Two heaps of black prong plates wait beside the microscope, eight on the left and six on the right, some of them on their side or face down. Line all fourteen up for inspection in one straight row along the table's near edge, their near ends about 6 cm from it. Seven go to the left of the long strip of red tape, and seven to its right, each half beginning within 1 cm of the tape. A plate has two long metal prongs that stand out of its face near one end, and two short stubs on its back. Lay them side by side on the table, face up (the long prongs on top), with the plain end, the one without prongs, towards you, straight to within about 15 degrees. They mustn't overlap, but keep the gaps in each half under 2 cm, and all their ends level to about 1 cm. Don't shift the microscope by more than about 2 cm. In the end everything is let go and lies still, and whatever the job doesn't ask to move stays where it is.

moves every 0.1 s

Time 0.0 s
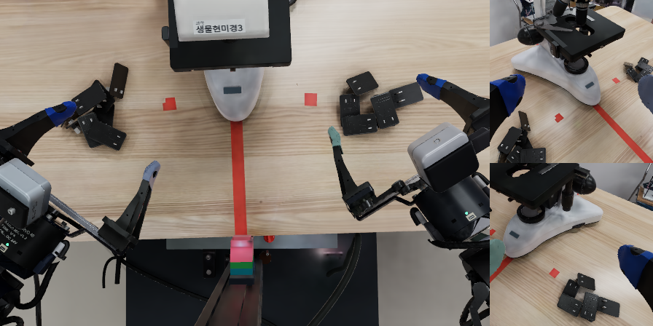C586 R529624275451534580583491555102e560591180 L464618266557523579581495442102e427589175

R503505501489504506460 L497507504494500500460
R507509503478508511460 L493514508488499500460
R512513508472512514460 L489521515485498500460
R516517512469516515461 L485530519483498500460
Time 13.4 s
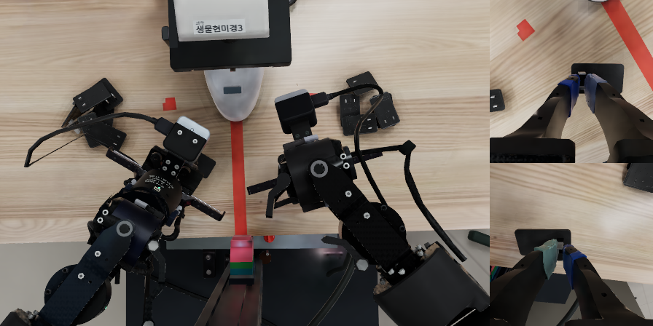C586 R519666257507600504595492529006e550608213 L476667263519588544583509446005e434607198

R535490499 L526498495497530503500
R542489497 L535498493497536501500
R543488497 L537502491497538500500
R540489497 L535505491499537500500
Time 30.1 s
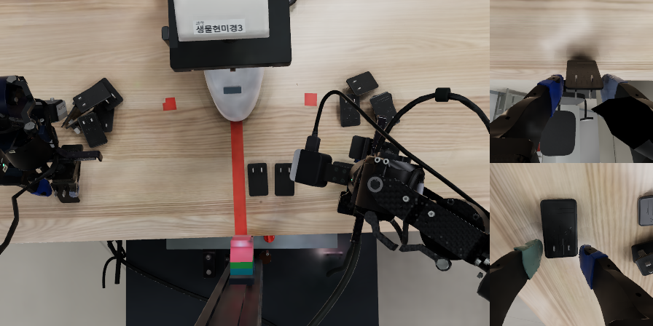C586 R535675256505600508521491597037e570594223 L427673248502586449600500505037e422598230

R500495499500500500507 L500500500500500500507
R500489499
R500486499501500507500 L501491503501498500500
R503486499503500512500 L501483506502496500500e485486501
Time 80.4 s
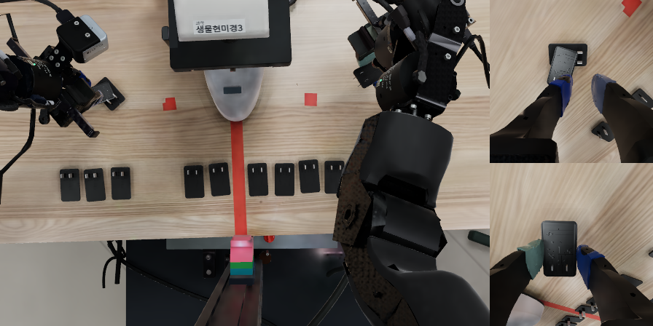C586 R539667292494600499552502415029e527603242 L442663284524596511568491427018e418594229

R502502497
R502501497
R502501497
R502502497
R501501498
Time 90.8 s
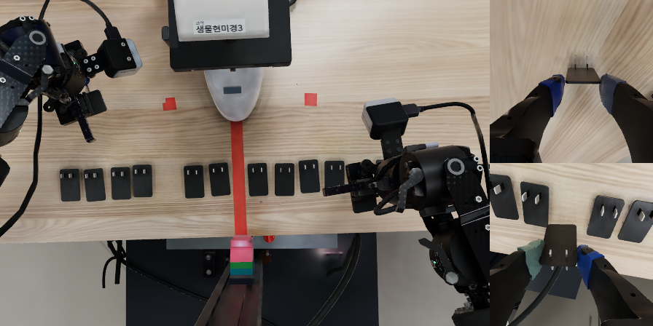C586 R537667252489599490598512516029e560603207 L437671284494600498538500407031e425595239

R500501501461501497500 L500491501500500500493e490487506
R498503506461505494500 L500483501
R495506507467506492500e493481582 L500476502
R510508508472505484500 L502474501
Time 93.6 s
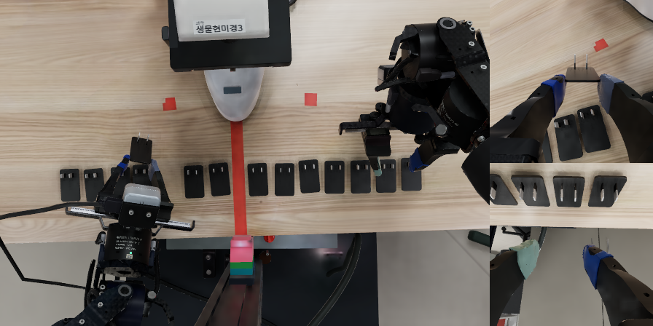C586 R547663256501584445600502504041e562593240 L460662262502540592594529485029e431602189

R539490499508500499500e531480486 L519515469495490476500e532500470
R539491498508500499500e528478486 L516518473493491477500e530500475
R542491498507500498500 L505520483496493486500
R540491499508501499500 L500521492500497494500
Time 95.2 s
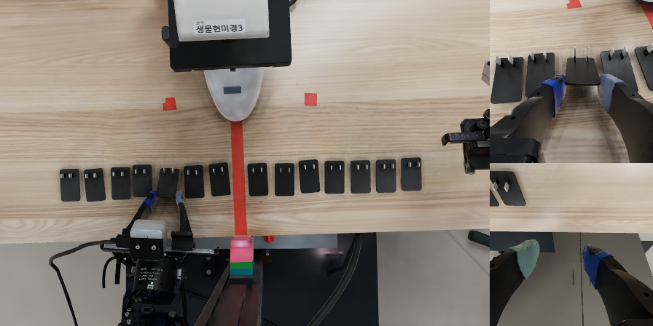C586 R573658257501594466600501504041e578581228 L466675251504541591600502495029e445606185

L499502499
hold
hold
L499497502
L499494504
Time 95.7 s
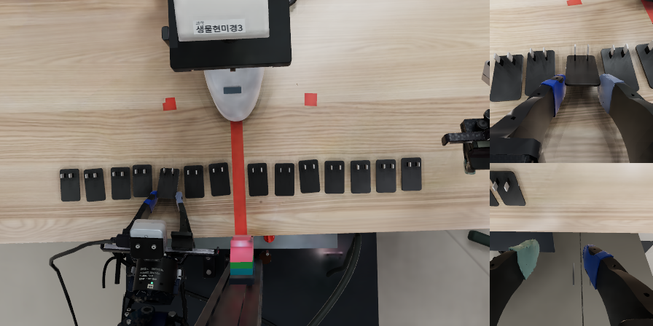C586 R573658257501594466600501504041e579581228 L466675251504542590600501495029e445606185

L500497503
L500501502
L500500502502500500514
L500500502501500500512
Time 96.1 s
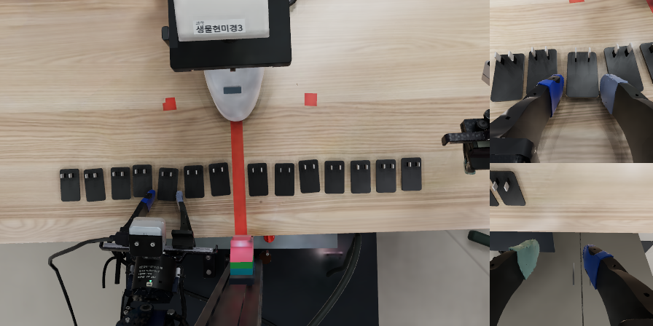C586 R573658257501594466600501504041e579581228 L465676251504543590600502495037e444605185

L498489496500500500507
L495480489498500500500
L476474499493501500500
L460473515489501500500
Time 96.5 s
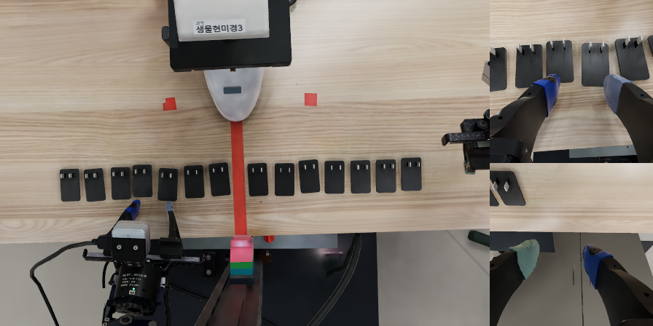C586 R573658257501594466600501504041e579581228 L458672249503554584600501496040e436600181

L447470528491501501500
L447472527491501501500
L444476519489502501500e462469509
L443476514488502501500
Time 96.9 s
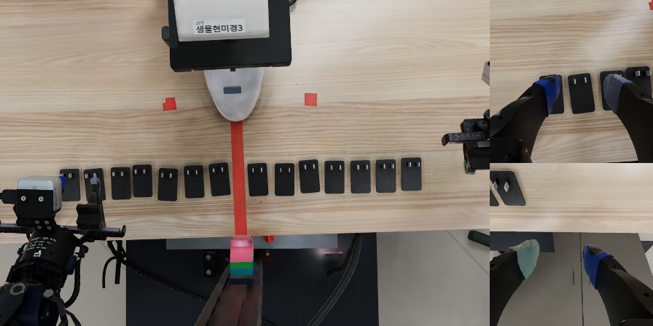C586 R573658257501594466600501504041e579581228 L433664256502570572600501496040e418588184

L441479505487501502500
L442480499487502502500
L456486495488502502500
L467490495489502502500
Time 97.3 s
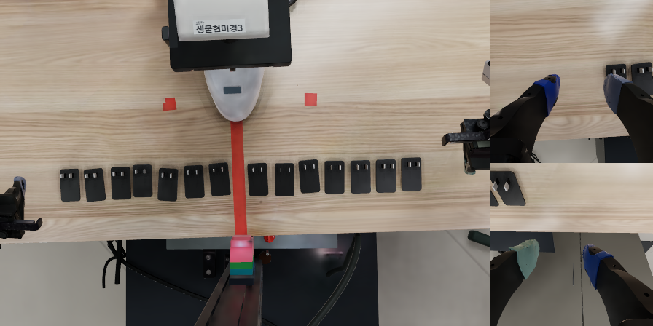C586 R573658257501594466600501504041e579581228 L412658254502582557600501495040e407574189

L485496496494502501500
L495498500
L502499500
L502499499
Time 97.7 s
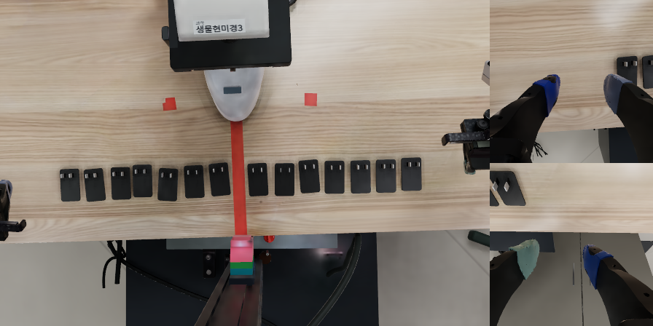C586 R573658257501594466600501504041e579581228 L409657253502585553600501495040e405571191

L502499500
L502499501
L502499501
L502499501
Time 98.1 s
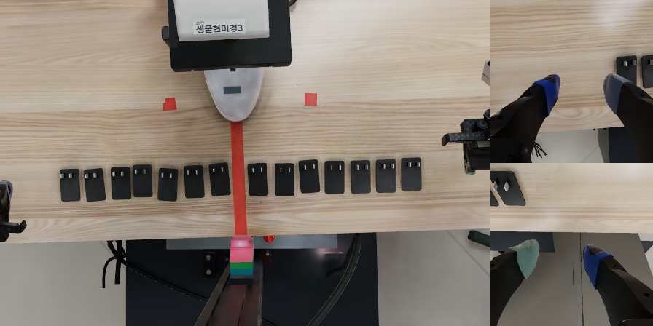C586 R573658257501594466600501504041e579581228 L409657253502584554600501494040e405571191

hold
hold
hold
hold
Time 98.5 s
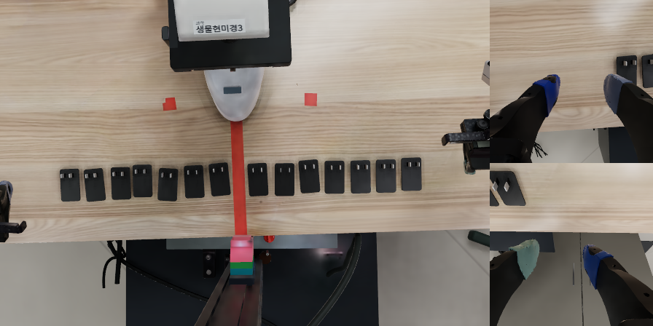C586 R573658257501594466600501504041e579581228 L409657253502584554600501494040e405571191

hold
hold
hold
hold
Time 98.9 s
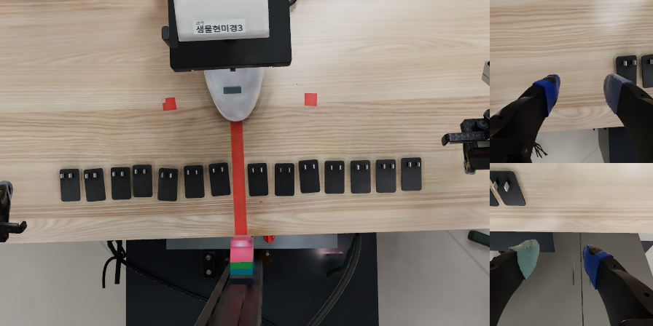C586 R573658257501594466600501504041e579581228 L409657253502584554600501494040e405571191

hold
hold
hold
hold
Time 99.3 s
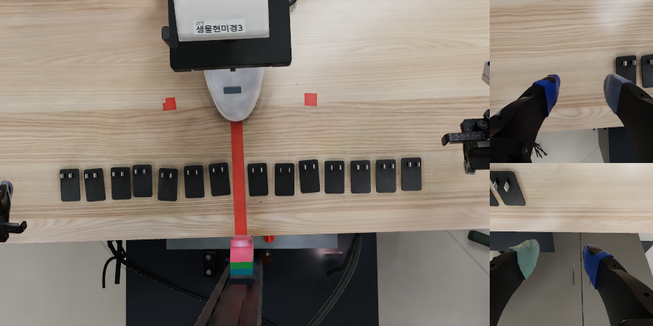C586 R573658257501594466600501504041e579581228 L409657253502584554600501494040e405571191

done
